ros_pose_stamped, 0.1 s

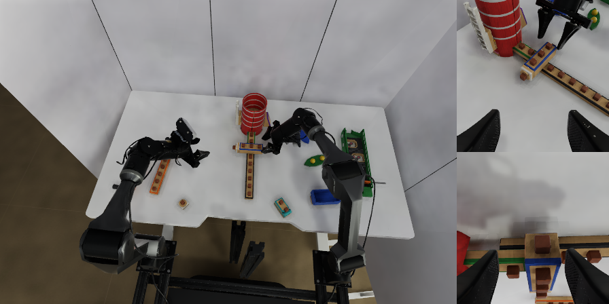R 427 -63 53, 0 50 -86, -100 1 1, 54. L 302 169 213, 47 -61 -63, -79 -62 1, 55. Camera -149 49 993, 49 3 -87, 7 -100 1
right_pose: {position: {x: 0.4270, y: -0.0631, z: 0.0530}, orientation: {x: -0.677, y: 0.688, z: 0.188, w: 0.182}}
right_gripper: {position: 0.0545}
left_pose: {position: {x: 0.3024, y: 0.1685, z: 0.2128}, orientation: {x: 0.813, y: -0.392, z: 0.384, w: 0.192}}
left_gripper: {position: 0.0545}

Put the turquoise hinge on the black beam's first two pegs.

right_pose: {position: {x: 0.4260, y: -0.0684, z: 0.0695}, orientation: {x: -0.679, y: 0.685, z: 0.188, w: 0.182}}
right_gripper: {position: 0.0558}
left_gripper: {position: 0.0552}
